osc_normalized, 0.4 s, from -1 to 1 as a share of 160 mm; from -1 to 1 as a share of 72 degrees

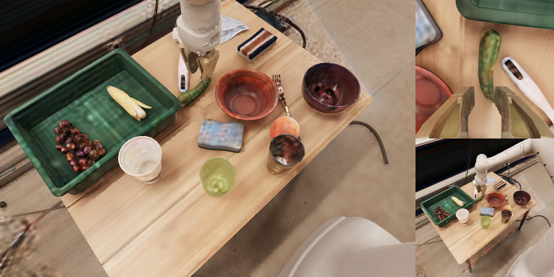R 647 -31 85, -1 1 -100, 99 10 -1, 45. Camera 297 271 618, 33 -31 -89, -69 -72 -1

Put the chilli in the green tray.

[-0.007, -0.027, -0.061, -0.002, -0.005, 0.034, 0.45]
